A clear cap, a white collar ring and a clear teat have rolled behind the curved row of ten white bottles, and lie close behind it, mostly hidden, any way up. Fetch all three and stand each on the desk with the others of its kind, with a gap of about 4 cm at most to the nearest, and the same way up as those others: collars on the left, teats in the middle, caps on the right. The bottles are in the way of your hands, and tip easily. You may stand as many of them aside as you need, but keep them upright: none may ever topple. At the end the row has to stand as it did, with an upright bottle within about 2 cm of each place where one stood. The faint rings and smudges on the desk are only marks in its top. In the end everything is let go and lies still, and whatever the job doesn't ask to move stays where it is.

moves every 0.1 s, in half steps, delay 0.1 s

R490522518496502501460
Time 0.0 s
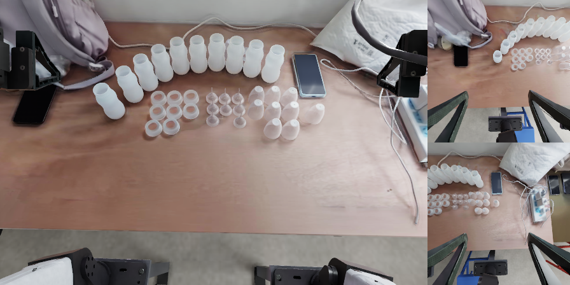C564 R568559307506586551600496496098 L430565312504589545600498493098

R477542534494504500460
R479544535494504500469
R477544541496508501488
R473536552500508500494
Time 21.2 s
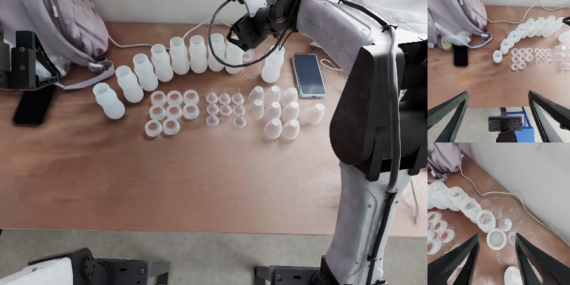C564 R512603383449565557569491571058 L430565312504589545600498493098

R489506507497496503500
R489508507497496503500
R491508507
R490508503
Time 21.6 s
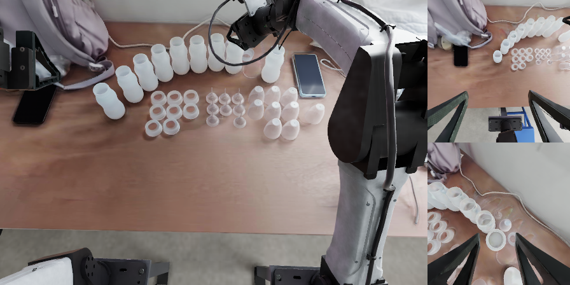C564 R512603384449565557569492572058 L430565312504589545600498493098

R492506499
R494498498
R496496499
R498496499
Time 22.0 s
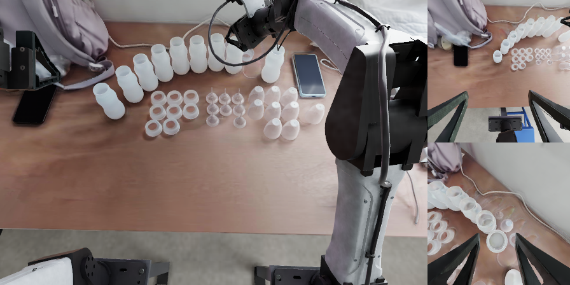C564 R511604384448565555568493573058 L430565312504589545600498493098

hold
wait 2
R502530501496500501500
R504558501490500499500
R503574499486500497500
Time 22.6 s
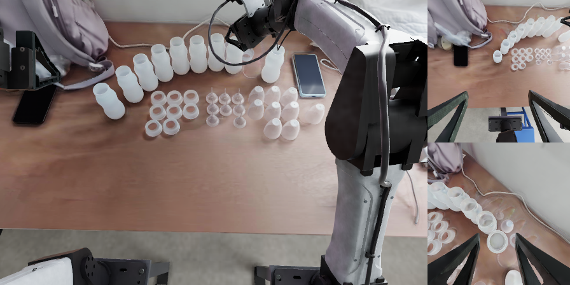C564 R511605384447565555568494573058 L430565312504589545600498493098

R504572499486502497500
R504546499492502499500
R504526499
R504514499
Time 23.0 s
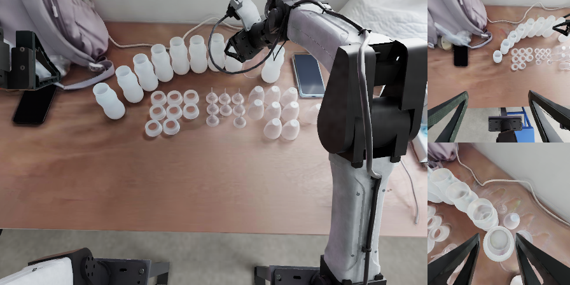C564 R511615384448569550568498573058 L430565312504589545600498493098

R504512499
R504508499
R504502499
R504500499500502500460
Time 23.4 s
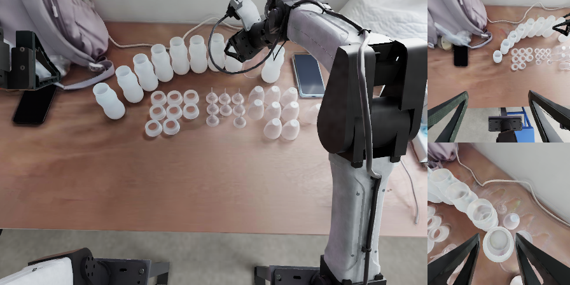C564 R511615384448569550568498573058 L430565312504589545600498493098

R504500499500502500460
R504502499500502500474
R504502499500502500474
R504502499500502500474
R504502499
R504502499
R504502499
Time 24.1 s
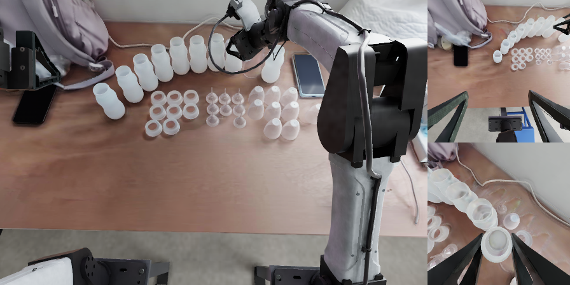C564 R511615384448569550568498573045 L430565312504589545600498493098

R505502498
R504476495504500499490
R503446492508500501490
R507418486513506500490
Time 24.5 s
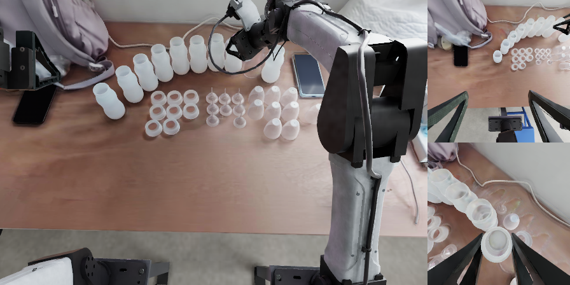C564 R511615384448569551568498573045 L430565312504589545600498493098

R513390481516510502490
R517372457517522500490
R519370435515532501490
R525394422508538501490
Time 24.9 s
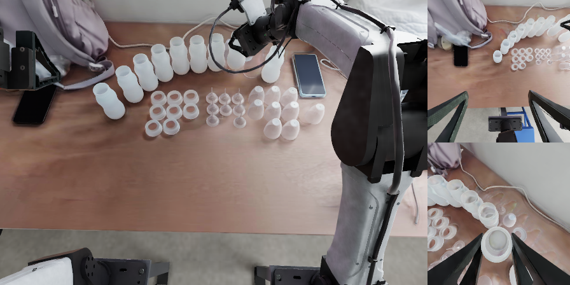C564 R514603377452566558573494568045 L430565312504589545600498493098

R526416424504540501490
R533438429502542501490
R553456440499544502490
R568460450501542503490
